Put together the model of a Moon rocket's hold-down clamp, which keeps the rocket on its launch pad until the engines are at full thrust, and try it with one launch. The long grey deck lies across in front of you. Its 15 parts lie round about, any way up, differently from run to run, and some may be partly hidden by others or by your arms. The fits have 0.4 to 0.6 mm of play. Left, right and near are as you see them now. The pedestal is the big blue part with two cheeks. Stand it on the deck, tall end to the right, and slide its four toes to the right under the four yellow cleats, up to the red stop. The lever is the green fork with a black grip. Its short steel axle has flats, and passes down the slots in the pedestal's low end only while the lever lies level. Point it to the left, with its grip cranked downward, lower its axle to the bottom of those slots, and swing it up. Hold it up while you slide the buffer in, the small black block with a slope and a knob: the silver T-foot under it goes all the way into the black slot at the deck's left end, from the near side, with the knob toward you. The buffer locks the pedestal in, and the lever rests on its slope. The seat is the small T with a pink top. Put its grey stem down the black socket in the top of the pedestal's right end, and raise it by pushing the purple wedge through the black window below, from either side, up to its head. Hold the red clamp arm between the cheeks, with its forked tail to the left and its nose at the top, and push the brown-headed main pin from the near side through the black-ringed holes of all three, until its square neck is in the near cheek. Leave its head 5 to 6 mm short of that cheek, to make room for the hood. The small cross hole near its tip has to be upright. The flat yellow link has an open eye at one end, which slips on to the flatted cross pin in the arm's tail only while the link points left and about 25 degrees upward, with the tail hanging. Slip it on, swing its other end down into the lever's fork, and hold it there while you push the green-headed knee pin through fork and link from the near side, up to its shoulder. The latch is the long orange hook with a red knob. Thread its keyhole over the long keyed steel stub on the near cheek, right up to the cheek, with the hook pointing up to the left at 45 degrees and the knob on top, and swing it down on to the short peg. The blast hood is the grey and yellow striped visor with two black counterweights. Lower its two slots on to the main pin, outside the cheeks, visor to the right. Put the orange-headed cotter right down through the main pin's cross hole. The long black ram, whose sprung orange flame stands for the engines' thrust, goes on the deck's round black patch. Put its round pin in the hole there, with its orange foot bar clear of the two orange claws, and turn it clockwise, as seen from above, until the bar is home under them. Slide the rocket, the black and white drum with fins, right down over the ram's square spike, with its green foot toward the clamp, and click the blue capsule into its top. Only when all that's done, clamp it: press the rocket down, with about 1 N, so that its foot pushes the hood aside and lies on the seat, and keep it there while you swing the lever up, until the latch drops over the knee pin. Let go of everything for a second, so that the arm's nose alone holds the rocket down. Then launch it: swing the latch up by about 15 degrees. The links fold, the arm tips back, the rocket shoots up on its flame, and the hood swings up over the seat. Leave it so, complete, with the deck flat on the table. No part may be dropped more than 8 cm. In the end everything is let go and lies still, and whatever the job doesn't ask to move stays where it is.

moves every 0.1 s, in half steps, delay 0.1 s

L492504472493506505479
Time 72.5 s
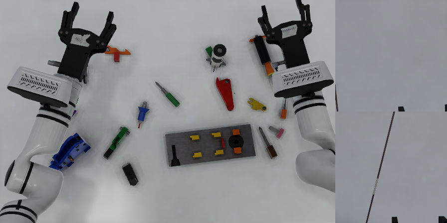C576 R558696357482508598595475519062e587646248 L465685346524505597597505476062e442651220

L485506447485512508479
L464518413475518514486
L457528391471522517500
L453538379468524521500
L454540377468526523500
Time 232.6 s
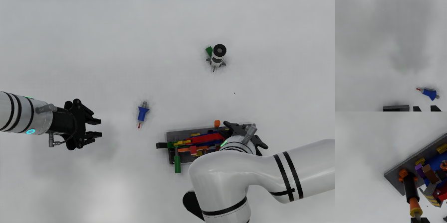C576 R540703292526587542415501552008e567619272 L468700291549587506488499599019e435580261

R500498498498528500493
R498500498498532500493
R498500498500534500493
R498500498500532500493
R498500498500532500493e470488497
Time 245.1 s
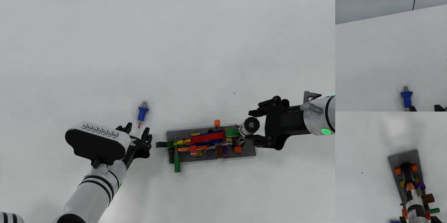C576 R541690291451586509483500401039e623595259 L486716294521574564596495473031e424622247

R572486506 L496522510507496505500
R567494509e534508457 L498508502
R552500507e524512465 L500502498
R538500504
R518498503
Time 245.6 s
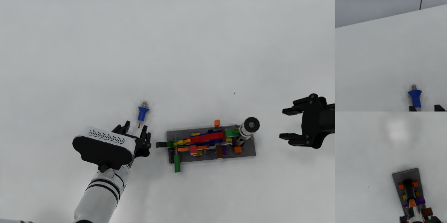C576 R556688292451587509484501401039e630594250 L485720296517572567597500476031e427629244

R508498503
hold
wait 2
L504514515500498500493
L507530530500498502493
L510540538498500500495
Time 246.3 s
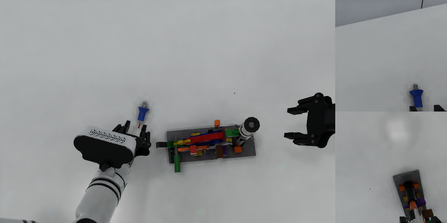C576 R557687292451587509483500401039e631594249 L485722298516572567597501477027e428630244

L513540541
L508534536
L508526526
L506514515
L505504507
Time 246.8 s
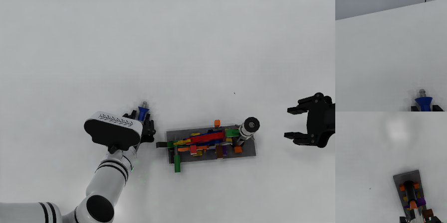C576 R557687292451587509483500401039e631594249 L486730305516573567597501476025e434633246

L504500503500500500475
L502498500500500500475
L502498500500500500487
L502500500500500500487
L500500500500500500487
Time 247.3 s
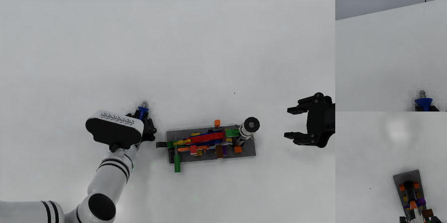C576 R557687292451587509483500401039e631594249 L487731306516573567597501476013e434632247

hold
R481488505494512509500 L501474504
R462476512489522518500 L503448509498498498490
R441456525481536531500 L519412505484484485490
R432444531475546538500 L535394496470472473490
R436428542470550546500 L564380494460464459490e486402548
R442418543465550549500e505542483 L571384490449456451490e491398539
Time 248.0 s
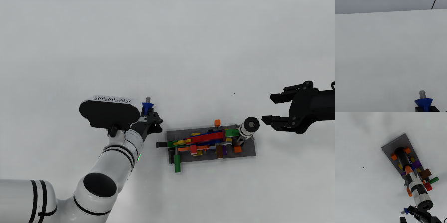C576 R544676297434574512458477412039e631597248 L492715304517581556599484494013e432620254

R462422546468546545500e505542481 L581386489444450444490
R471426538473538542500 L582390493444446444490
R489448531479528529500 L580402497442444444490
R494462521485518520500 L576412496441444443490
R498482512492510511500 L572426494440442445490
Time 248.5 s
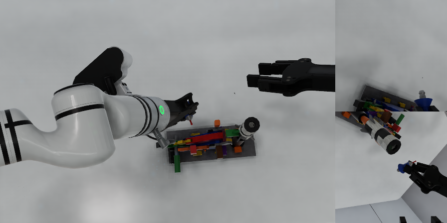C576 R536659307417552521447442438039e632604245 L513689297543588520570454555013e430601259

R499496504e501514494 L574436492438442445490
L574452484436444445490
L574460482435442442490
L568482481442448448490
R500504498 L561496484447454453490
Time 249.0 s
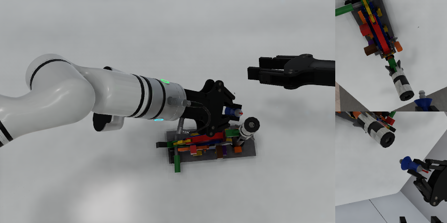C576 R536657308416550523447439441039e632605244 L533674294576565507510477597013e428611255

R502504498 L540516489465470468490
L523528494481484483490
L508520499491492492490
L504506501
hold
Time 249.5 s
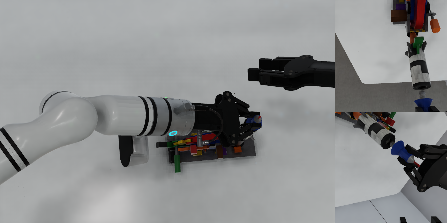C576 R536657308416550523447438442039e632605244 L540678291586550509490500599013e429624249

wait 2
L500504502
L500508502500500502490
L500512500
L500514500
L498516498
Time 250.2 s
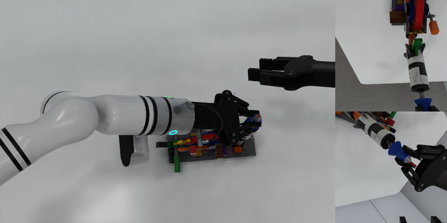C576 R536657308416550523447438441039e632606244 L540679292586550510489500599013e429625249

L498516498
L498514498
L500516500
L498518500
L498514500
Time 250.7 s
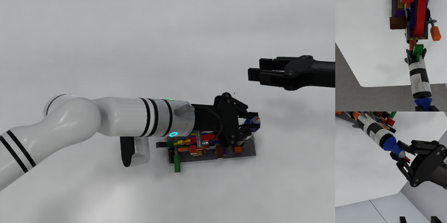C576 R536657308416550523447438441039e632606244 L540682292586550510489499599013e431627248

L498514498
L500516500
L500514500
L498514500
L498516498
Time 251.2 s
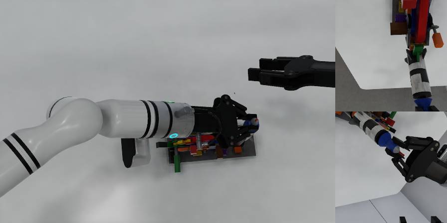C576 R536657308416550523447438441039e632606244 L540685292586550510489499599013e432629248

L498516498
L498514498
L498514500
L498512500
L500512500
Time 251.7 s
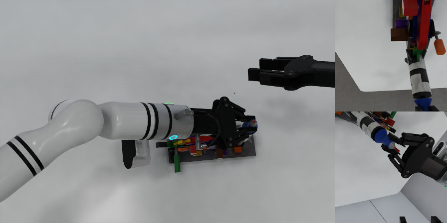C576 R536657308416550523447438441039e632606244 L540688292586550510489499599013e433631247

L498508500
L498504498
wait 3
L498504500
hold
L498496500
L498490500500498502490
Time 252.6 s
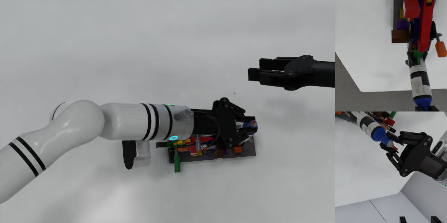C576 R536657308416550523447438441039e632606244 L540689292586550509489500599013e433631247

L500478500
L500470500
L500474500
L500480500
L500490500
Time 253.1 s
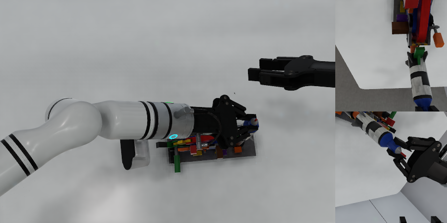C576 R536657308416550523447438441039e632606244 L540684292585551510488500599014e431628248

L500496500
hold
hold
R516506487509490493500 L502498500500502500514
R535510475518480487500 L502498500500502500512
R551532462530468479500 L502498502500500500509
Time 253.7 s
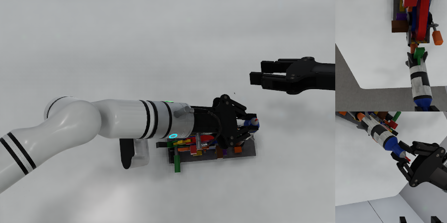C576 R538658306417551521449443436039e633606243 L540683292585551510489500599019e430627248

R557550453541458472500
R545574447544454469500 L480486497
R529584448546450467500 L459474493
R503580456537458476500e492544488 L437496526511496508500
R489572468527468482500e487550492 L432522554524494516500
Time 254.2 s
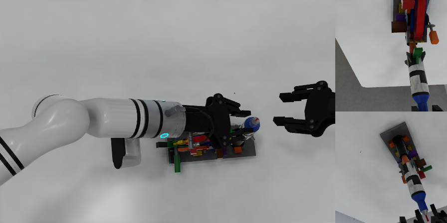C576 R549675294426567512472486405039e634608238 L535680292585552510489498599024e427626247

R481548479518478489500 L430544580533490522500
R484532487511486494500 L430556590536490524500
R491516494507494497500 L428558593540492527500
R494504497 L426552593542494529500
L422544590543496532500
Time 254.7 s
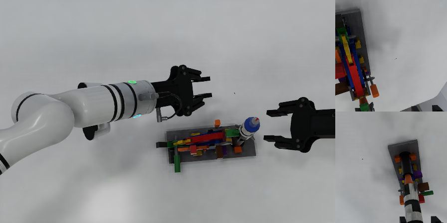C576 R547685291430571511485500401039e632614238 L518691312572561534487464592024e425625245

L420538592547498534500
L416526591552502539500
L412518589556506542500
L414502587561516549500
L415494583566520554500
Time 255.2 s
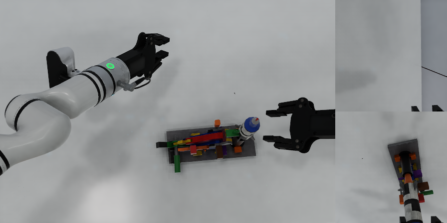C576 R547685290430571511485500401039e632614238 L497698336552559561510424565024e425625245

L436482566568528556500e504502503
L455476549566532556500
L480474525562540555500
L495478507558544554500
L515486484556550554500
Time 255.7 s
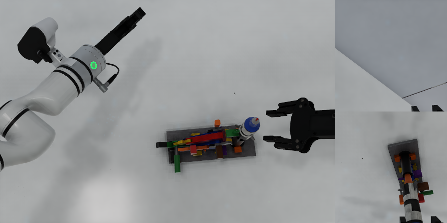C576 R547685290430571511485500401039e633614238 L486693348548542577562422504024e426626246

L524494465552554551500
L538516433546562550500
L540528416546568550500
L535542398537566545500
L526548393528562537500
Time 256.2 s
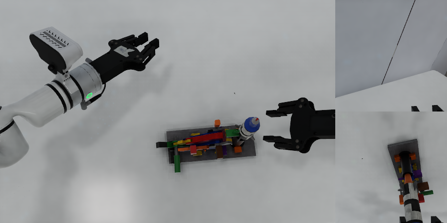C576 R547685290430571511485500401039e633614238 L494695333570537561571468438024e428626247

L513552389521558532500
L504552389517556529500
L494550388512552524500
L488548391509550522500
L480544403505542519500
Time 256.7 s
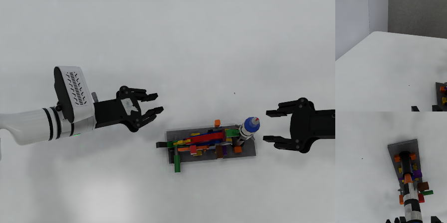C576 R547685290430571511485500401039e633614238 L496708303582549528534496406024e429626248

L480536415504536515500
L482524440502526511500
L487516459501518506500
L495508483500508502500
L499504496
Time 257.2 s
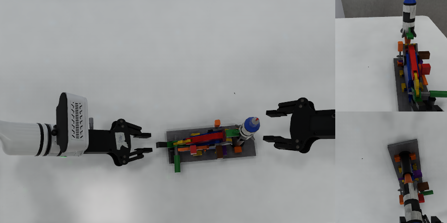C576 R547685290430571511485500401039e632614238 L492715286582557509510500401024e430626249

hold
hold
hold
R489512502 L520514501
R477524504 L540528503500498502500
R465530504500502502500 L544528501
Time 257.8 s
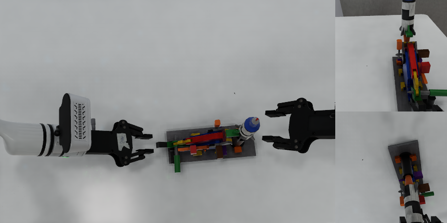C576 R546687291431571511485500401039e632615238 L494717286581558509510500401024e432628249

R463532506 L538522502
R467528503 L521512506
R471522503 L512504504
R483512503500500500461 L502500502500498498476
R492504501500500500461 L502500502500498498476
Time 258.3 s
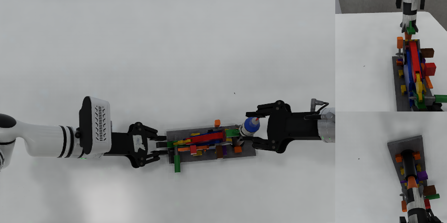C576 R539693292430571512484500401034e628620241 L500721287581558509511500401018e436631249

R498500502500500500472 L500500502500500500487
R500500500500500500472 L500500502500500500489
R498500500500500500472 L500500500500500500489
L500500500500500500489
hold
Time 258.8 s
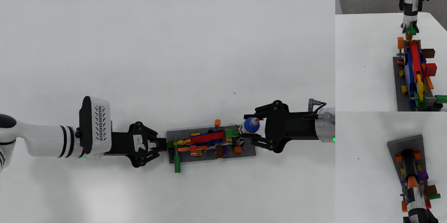C576 R538694292431571512483500401028e628621241 L500721287581557509511500401012e437631249

hold
R500504500500498500490
R500508500
R500516500
R500520500
R500522500
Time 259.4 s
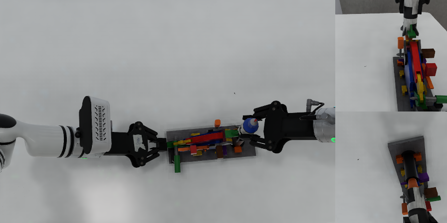C576 R538696292430571511485501401028e627622242 L500721287581557509511500401012e436631249

R502524500
R500520500 L500498500499500504490
R500516500 L502498500499500506490
R500508500 L502494500500500510490
L502494500500500514490
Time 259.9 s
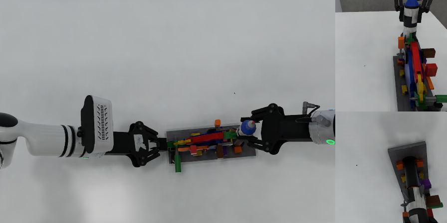C576 R538700292431571511485500401028e625625241 L500721287580560509511500401012e435628250

L502492500497500516490
L504492501497500518490
L504492501499500518490
L504492501501502516490
L504492501499502516490
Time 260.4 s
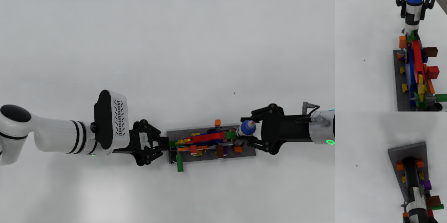C576 R538700292431571511484500401028e625625241 L501719287571570508511500401012e431616256

L504492501499500516490
L504492499499500516490
L504492499499500516490
L504494499499502518490
L506494499499502518490
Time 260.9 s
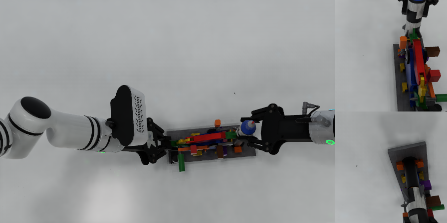C576 R538700292430571511484500401028e625625241 L502718287561579507512500401012e434606261

L504494501499502516490
L504494499499500516490
L506494499499500516490
L506494499499502516490
L506494501499502516490
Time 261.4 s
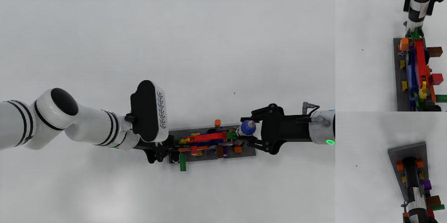C576 R538700292430571511484500401028e625625241 L503716287549587505512499401012e444597266

L506494499499502516490
L506494499499502516490
L506494499499502518490
L506496499501502518490
L506496499501502516490
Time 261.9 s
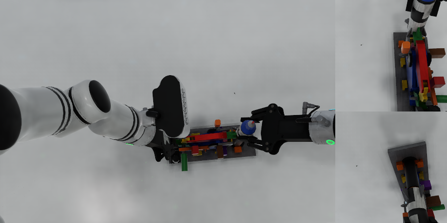C576 R538700292430571511484500401028e625625241 L505715288537593503511499401012e459589269

L506496499499500516490
L506496499499500516490
L506496499499502516490
L506496499499502516490
L506498499500502514490
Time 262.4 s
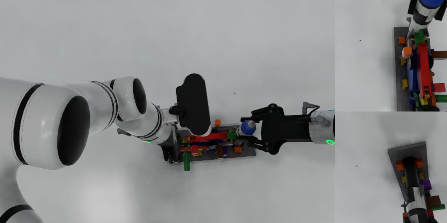C576 R538700292430571511484500401028e625625241 L506714288524597502512499401012e475584268

L504498499500502510490
hold
hold
hold
hold
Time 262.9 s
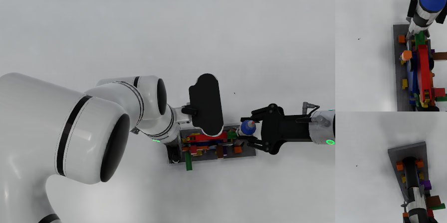C576 R538700292430571511484500401028e625625241 L507714288518598502511500401012e482583266

R500500500500498500514 L500500500500500500514
R500500500500498500511 L500500500500500500508
R500500500500500500510 L500500498500500500506
hold
hold
hold
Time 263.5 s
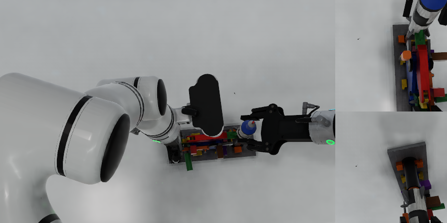C576 R538700292430571511484500401038e626624241 L507714288518598502511500401020e482583266

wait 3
R517484497 L494474501
R531468495 L490448500
R552454494 L494442499509528497480
R560446494 L501452496517558497480
R571466500 L506474491523576496491
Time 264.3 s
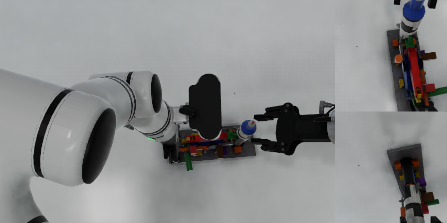C576 R545693291430571511485500401038e629621238 L506705287519598503495504400005e479576266

R577486503 L510490491525586494500
R564500505e506504479 L509506485523586494500
R546502506e500508486 L506510489523586494500
R518500503 L506518489523586496500
R506500501 L508522489523584496500
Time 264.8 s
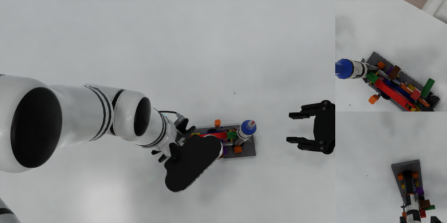C576 R559690291431571511485501401038e633618233 L509704285528596506426526438000e469576267

L508530489521576495500
L506536491519566495500
L503542494509536495500
L501544496500510498500
L500528498
